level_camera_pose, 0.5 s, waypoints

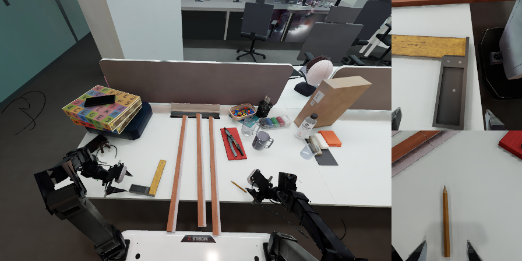R 264 747 302, -51 69 51, 70 -1 72, 32. L -304 733 309, 71 70 -3, -9 5 -99, 67. Camera 813, 1 76 66, 100 -2 0
R566687325449569551570499572032 L424683327571570497491505401067

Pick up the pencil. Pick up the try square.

R565688325448572546566500575031 L424684326570570487483499402067
